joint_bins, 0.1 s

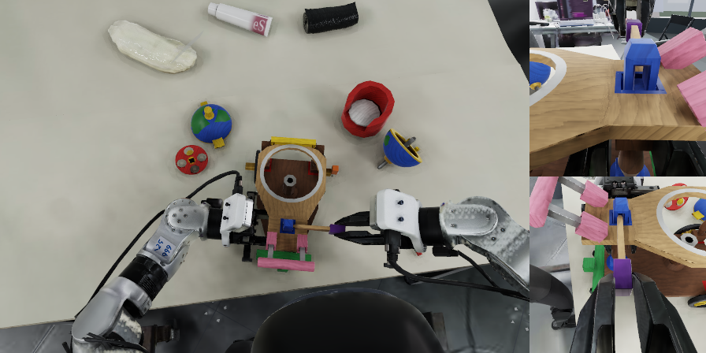R joints -19 -76 5 -37 58 33 45, 214 -79 145, 20 84 -51, 97 -23 1, 12. L joints -50 46 -56 19 -58 -23 -66, 230 -14 108, -20 -98 1, -98 20 0, 22. Camera 94 49 686, 37 -5 -93, -13 -99 0

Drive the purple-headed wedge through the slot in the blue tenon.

124 130 131 128 128 130 126 0 128 128 128 128 128 128 128 0
